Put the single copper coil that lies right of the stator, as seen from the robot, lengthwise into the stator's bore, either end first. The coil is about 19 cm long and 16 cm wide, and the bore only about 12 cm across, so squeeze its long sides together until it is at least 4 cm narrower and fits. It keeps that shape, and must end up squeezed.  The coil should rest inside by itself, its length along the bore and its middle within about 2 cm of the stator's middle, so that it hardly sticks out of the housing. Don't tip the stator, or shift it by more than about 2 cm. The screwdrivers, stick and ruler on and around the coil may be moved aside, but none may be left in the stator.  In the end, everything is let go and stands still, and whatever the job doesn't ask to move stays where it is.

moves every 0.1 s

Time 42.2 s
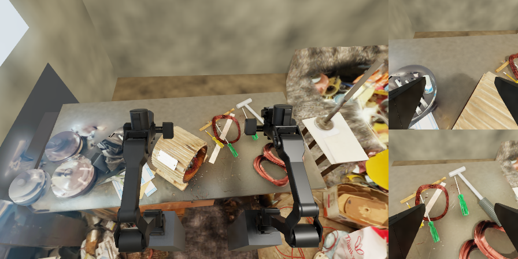C557 R566676374499564577600502500087 L451675371499564576600501500087

R496513499497497499460
R491525497495494499460
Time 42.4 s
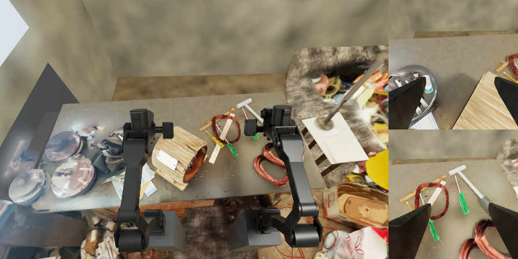C557 R566677374499565576600502500072 L451675371499564576600501500086

R483547495490489498475
R478561494487486497500
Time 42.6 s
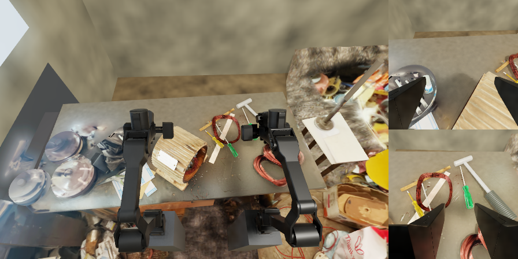C557 R562689373493571570600500510043 L451675371499564576600501500086

R476569492486484496509
R476568492486484496500
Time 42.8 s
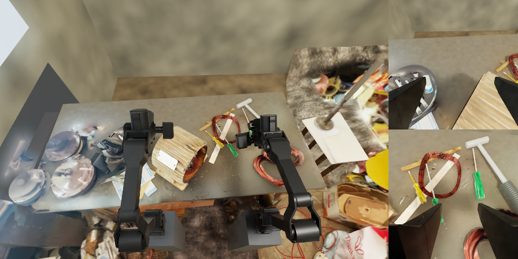C557 R557703371488578561598499520045 L451675371499564576600501500086

R476568492486484496500
R476567492486484497500
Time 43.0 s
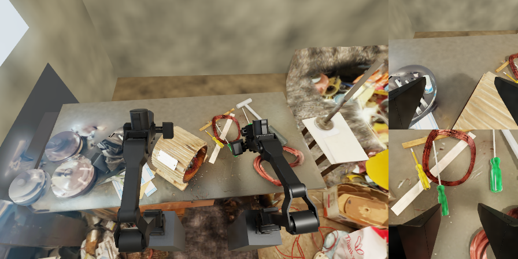C557 R554713370485583554596499529045 L451675371499564576600501500086

R481553494489488498500
R486538495492491498500
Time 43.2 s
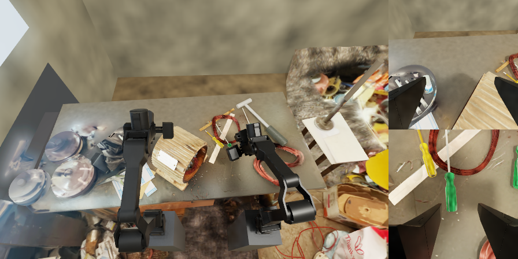C557 R549725368481587545592500538045 L451675371499564576600501500086

R494518498496495499500
R498506499
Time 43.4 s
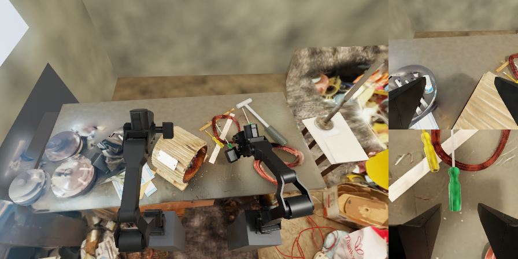C557 R548730368481589541591500541045 L451675371499564576600501500086

hold
hold
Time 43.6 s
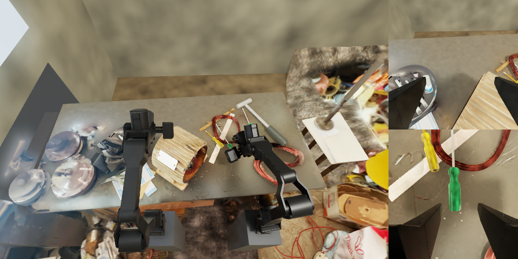C557 R548730368481589541591500542045 L451675371499564576600501500086

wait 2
R496508506
R491518511500498500500
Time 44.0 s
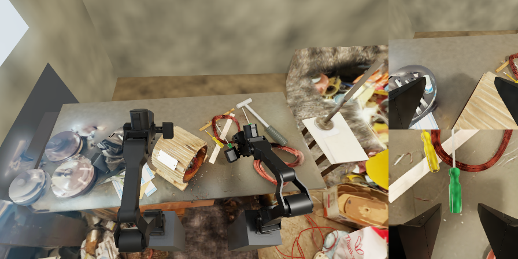C557 R547732369480589541591501542045 L451675371499564576600501500086

R490523514
R490524514500498500500
